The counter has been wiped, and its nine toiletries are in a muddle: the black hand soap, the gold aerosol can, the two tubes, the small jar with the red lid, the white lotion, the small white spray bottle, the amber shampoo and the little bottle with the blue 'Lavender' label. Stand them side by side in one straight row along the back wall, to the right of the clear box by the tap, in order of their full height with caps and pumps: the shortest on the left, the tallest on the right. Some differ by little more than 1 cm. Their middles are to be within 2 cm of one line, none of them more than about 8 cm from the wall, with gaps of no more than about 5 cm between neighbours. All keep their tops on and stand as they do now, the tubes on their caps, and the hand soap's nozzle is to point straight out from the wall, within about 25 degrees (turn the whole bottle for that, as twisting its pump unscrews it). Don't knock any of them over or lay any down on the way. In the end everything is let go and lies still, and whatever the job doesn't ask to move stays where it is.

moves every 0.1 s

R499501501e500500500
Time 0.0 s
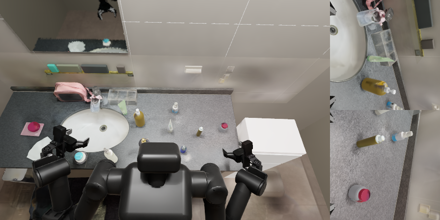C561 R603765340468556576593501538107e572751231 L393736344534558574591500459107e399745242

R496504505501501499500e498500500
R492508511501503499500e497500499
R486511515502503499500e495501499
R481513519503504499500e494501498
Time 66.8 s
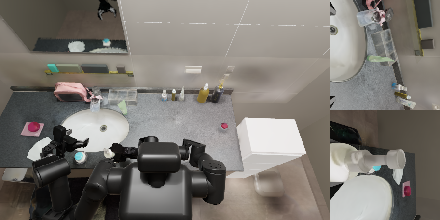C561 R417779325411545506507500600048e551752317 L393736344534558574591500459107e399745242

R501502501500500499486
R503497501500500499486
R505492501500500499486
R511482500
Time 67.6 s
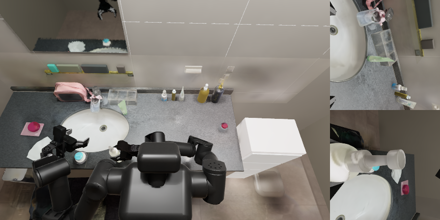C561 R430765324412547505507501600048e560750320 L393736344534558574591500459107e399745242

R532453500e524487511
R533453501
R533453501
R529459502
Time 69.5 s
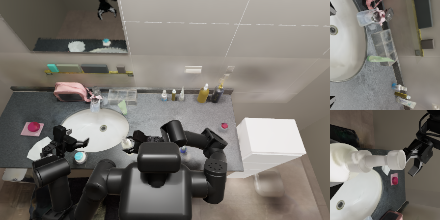C561 R451738331411544512513501599048e573743324 L393736344534558574591500459107e399745242

R519498586497522504490e513505489
R536501607496528504490e517506485
R558506622496532504490e521507482
R584511629497536504490e524506479
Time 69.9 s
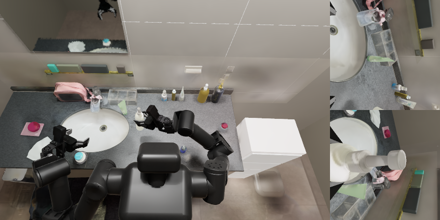C561 R470738376420539545552506585048e580745318 L393736344534558574591500459107e399745242

R612518627497538503490e526506476
R574515572497523501490e515503485
R589518564497524500490e516502484
R630524575498531500490e521502478
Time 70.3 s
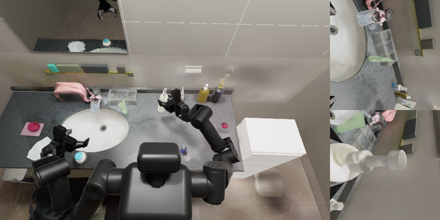C561 R510744412444540573581510558048e587746311 L393736344534558574591500459107e399745242

R604519555498524499490e517500483
R605520536498522499490e515500483
R643524535498529498490e519499478
R612520523498523497490e516498484
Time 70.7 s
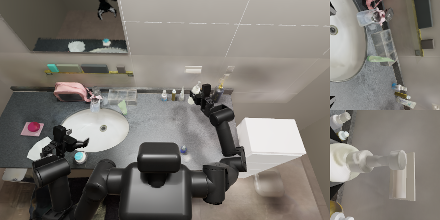C561 R560753428475542587597508524048e595746303 L393736344534558574591500459107e399745242

R601516508498519498490e513498485
R626518501498522497490e516497482
R648518493498527494490e519494479
R615512484499521496490e515495483
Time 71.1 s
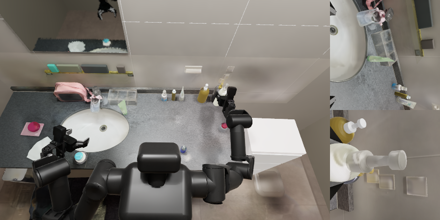C561 R609759428505544589600502493048e601744297 L393736344534558574591500459107e399745242

R583509482498514497490e510496487
R550505488499508498490e506497493
R519502495500503500490e503499497
R504502498
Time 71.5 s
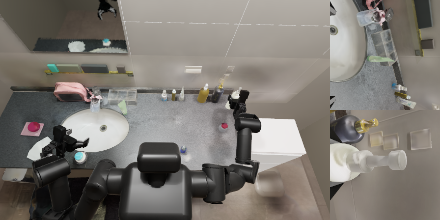C561 R626760423515545588599501483048e603743294 L393736344534558574591500459107e399745242

hold
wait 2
R502503504
R502506509
R501507512
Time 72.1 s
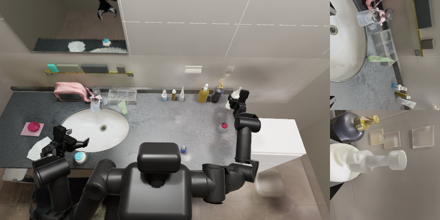C561 R627762425515545588599501483048e603743295 L393736344534558574591500459107e399745242

R501507512
R501507512
R501507512
R500506512
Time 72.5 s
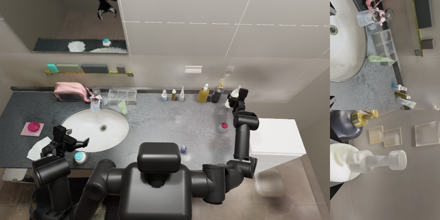C561 R628765429515545588599501483048e602742299 L393736344534558574591500459107e399745242

R500506512
R500506512
R501507512
R501507512
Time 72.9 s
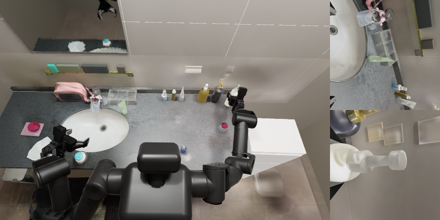C561 R628768435515545588599501483048e600741304 L393736344534558574591500459107e399745242

R501507512
R501506512
R500506512
R500506512
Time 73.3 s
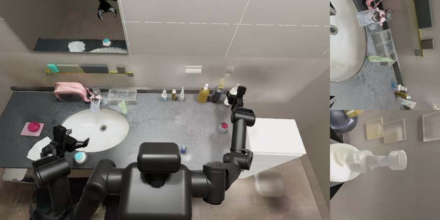C561 R629771439515545588599501483048e598740309 L393736344534558574591500459107e399745242

R500506512
R501506512
R501506512
R501507512
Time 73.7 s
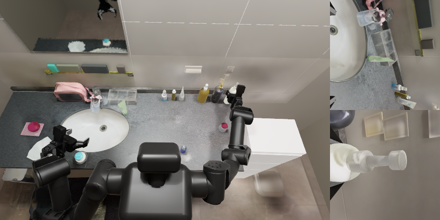C561 R630774443515545588599501483048e596738313 L393736344534558574591500459107e399745242

R500506512
R500507512
R500507513
R500507510
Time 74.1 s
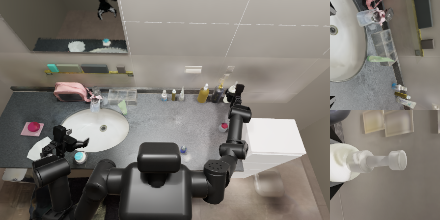C561 R631778448515545588599501483048e593734320 L393736344534558574591500459107e399745242

R500506508
R500505505
R499503503
R499501502499500500508
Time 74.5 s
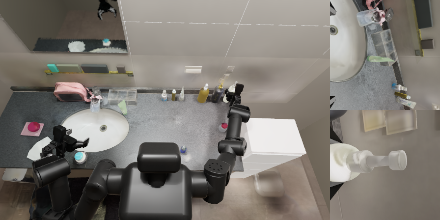C561 R631779449515545588599501483048e591732324 L393736344534558574591500459107e399745242

R499502501
R498501501500500500515
R498501500500500500515
R498499495499500500511
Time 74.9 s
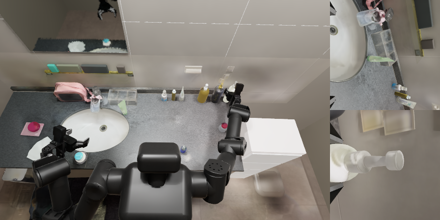C561 R631779450515545588599501483060e591732324 L393736344534558574591500459107e399745242

R498498491
R498491482
R496487475
R495481465
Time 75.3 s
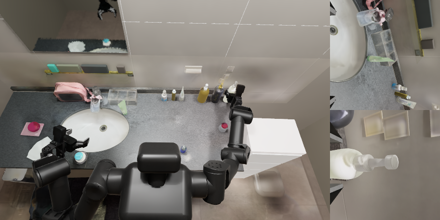C561 R630774444515546588598501482062e596737315 L393736344534558574591500459107e399745242

R493477458
R493475456
R493475456
R494475456
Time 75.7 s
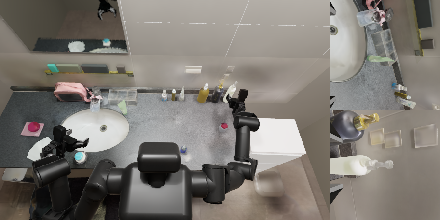C561 R626762425515546588598501483062e603743295 L393736344534558574591500459107e399745242

R494474456
R495478461
R496481467
R497488476500500499508
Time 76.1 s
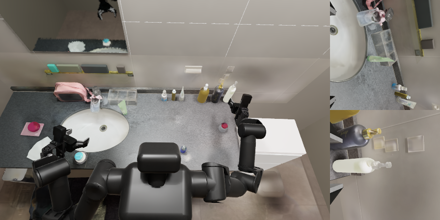C561 R624753411515545588599501483063e605745284 L393736344534558574591500459107e399745242

R499492484500500499508
R499498492499500500505
R500500498
hold
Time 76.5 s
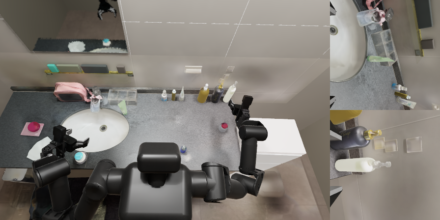C561 R624751408515545588599500483069e605745280 L393736344534558574591500459107e399745242

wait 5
R497509497e496504495
R490529488499503500500e488513484
R479553474497506501500e477522470
R471569460495508502500e468525456
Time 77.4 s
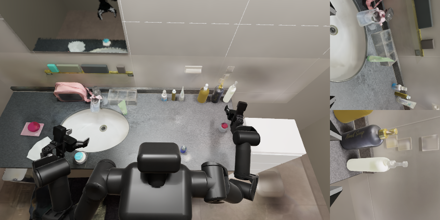C561 R619765401521547586597500476069e598751273 L393736344534558574591500459107e399745242

R470572447495510502500e462523447
R472566438495511502500e459516441
R476555437495511503500e461508444
R483538446496510502500e468502454
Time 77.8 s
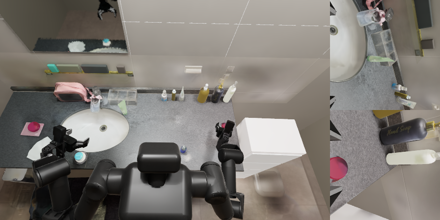C561 R610789378534553578592500460069e584757253 L393736344534558574591500459107e399745242

R490521464497507501500e480499471
R495508485499503501500e492499488
R499501497
hold
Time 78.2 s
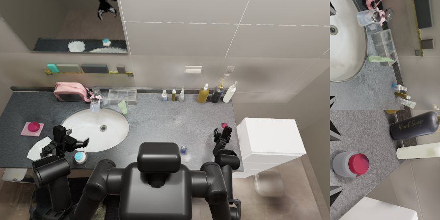C561 R608792372537554576590500456069e579757247 L393736344534558574591500459107e399745242

hold
hold
R502503503
R504506508
R505507511
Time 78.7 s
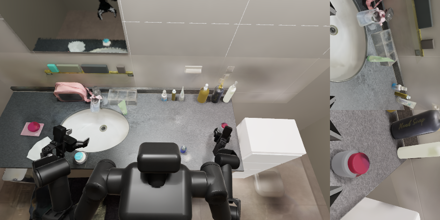C561 R609794374537554575590501456069e580757248 L393736344534558574591500459107e399745242

R505507511
R505507511e510499510
R505507511e511499511
R505507511
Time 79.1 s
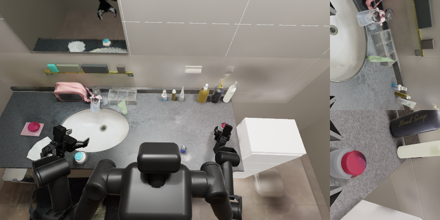C561 R611798378537554575590501456069e583757252 L393736344534558574591500459107e399745242

R505507511
R505506512
R505506512
R505506512
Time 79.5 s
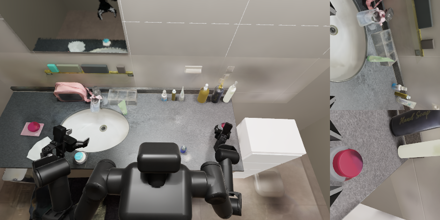C561 R613801382537554575590501456069e583758257 L393736344534558574591500459107e399745242

R506506511
R505505510
R504505509
R503503506500500500494
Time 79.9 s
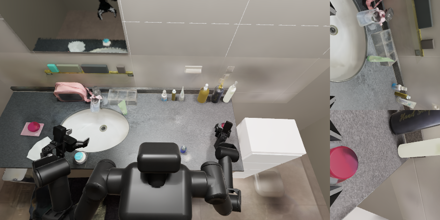C561 R614803385537554576590501456069e584759260 L393736344534558574591500459107e399745242

R502501504500500500494
R501500503500500499473
R501500502500499499476
R501499501500500500485
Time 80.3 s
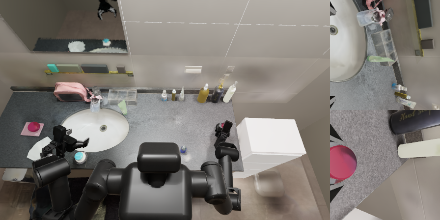C561 R615803386537554576590500456056e584759261 L393736344534558574591500459107e399745242

R501499500500500500486
R500495499500500500486
R499490497
R497482493
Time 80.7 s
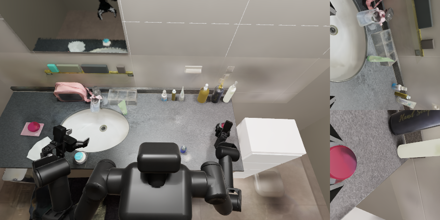C561 R614801385536555575590500456056e584759260 L393736344534558574591500459107e399745242

R495478488
R494476485
R493475483
R495480486
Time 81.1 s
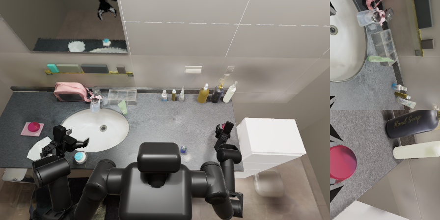C561 R611792379537555575590500456056e584757254 L393736344534558574591500459107e399745242

R497486491
R499494496
R500497499
hold
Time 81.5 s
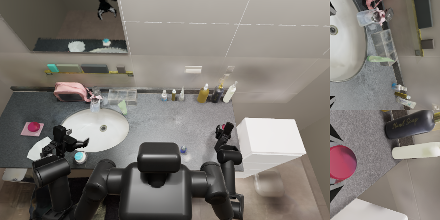C561 R611790377537555575590500456056e584757252 L393736344534558574591500459107e399745242

hold
R500498500
R500498500
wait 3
R492502505500498500490e499502503
R468509517500493501490e495506512
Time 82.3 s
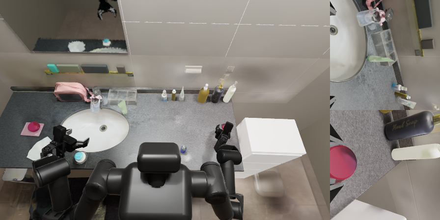C561 R610790378536554576590500457056e584757252 L393736344534558574591500459107e399745242

R436517531499486503490e489511523
R409519540499479504490e485513532
R393514542500476502490e483513537
R389509537501475500490e482511538
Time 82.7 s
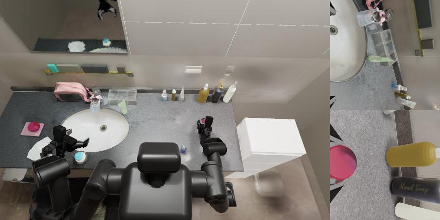C561 R578797392514556582598502481056e578762264 L393736344534558574591500459107e399745242

R394504529501475499490e483508536
R414500519501480499490e487505530
R446498511501487499490e492502519
R478500505500495499490e496501509
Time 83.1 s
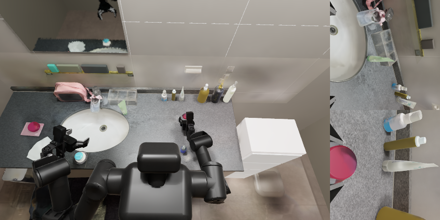C561 R543797401491554584600500510056e573764275 L393736344534558574591500459107e399745242

R496501501
hold
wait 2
R499506500
R499511501
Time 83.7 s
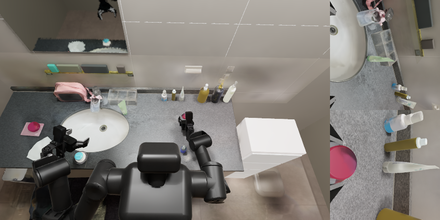C561 R542799402492554583599500510056e573764276 L393736344534558574591500459107e399745242

R499513501
R499512501e507498502
R499509501e509497503
R501506500
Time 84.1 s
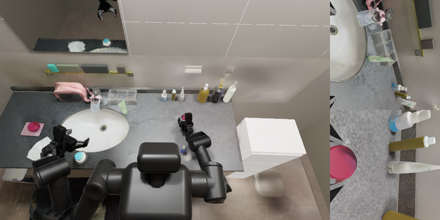C561 R542803402491555583600500510056e575763276 L393736344534558574591500459107e399745242

R500503500500499500508
hold
R500501500500500500514
R500500500500500500514
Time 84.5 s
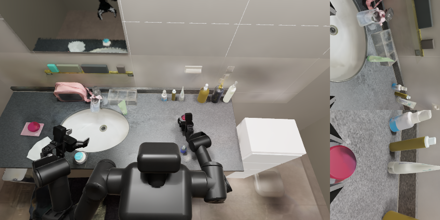C561 R542803402491554583599500511063e575763276 L393736344534558574591500459107e399745242

R500498496500500500510e508497499
R501495492e511497495
R502489483
R502485474
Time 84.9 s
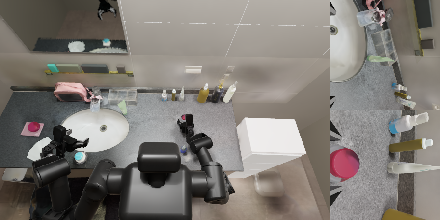C561 R542800397491554584599500510069e579762273 L393736344534558574591500459107e399745242

R505479465
R506475459
R507474457
R508474457
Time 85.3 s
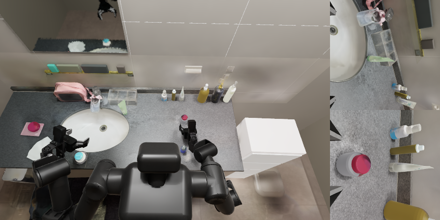C561 R545789381491554584599501511069e583759260 L393736344534558574591500459107e399745242

R519473466500503500500
R528473475500506500500
R532476485500507499500
R532480491500506499500
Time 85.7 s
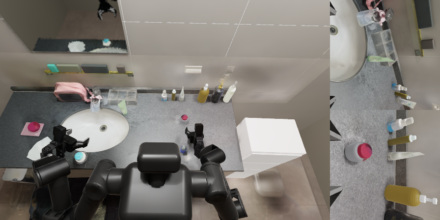C561 R555779372497554584600501503069e586755249 L393736344534558574591500459107e399745242

R524485495500505499482
R517490496500504499482
R507496498500501500487
R503499499
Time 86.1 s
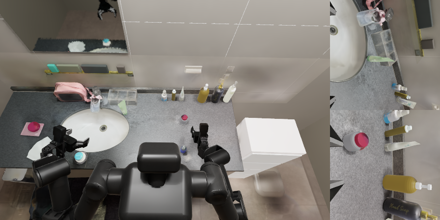C561 R560775371500554584600500499052e586754248 L393736344534558574591500459107e399745242

hold
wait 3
L501501501e500500501
L503504504500501499500e500502502
L507507508500502498500e501504505
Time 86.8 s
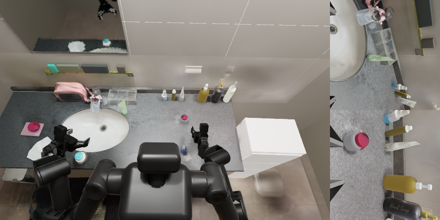C561 R560775371500554584600500500052e586754247 L394737345535558574591499458107e399745242

L510511512500503498500e502506507
L514515516500504497500e502507509
L519518519500505496500e503509511
L524521521500506496500e504510513
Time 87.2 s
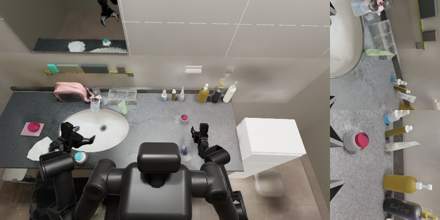C561 R560775371500554584600500500052e586754247 L400744352541556572588496452107e400748246

L530524523499507495500e505511515
L536526524499508495500e505512517
L542527526500509495500e506512518
L548529525499511495500e507512519
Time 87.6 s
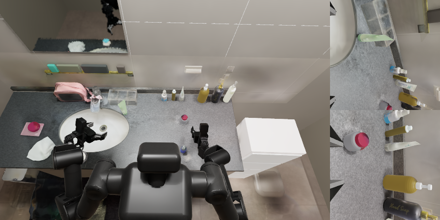C561 R560775371500554584600500500052e586754247 L413753360551554567583491444107e402752252

L554529523499512496500e508512520
L560528521499512497500e509512520
L566528517499513497500e509511520
L571527514500514497500e510510520
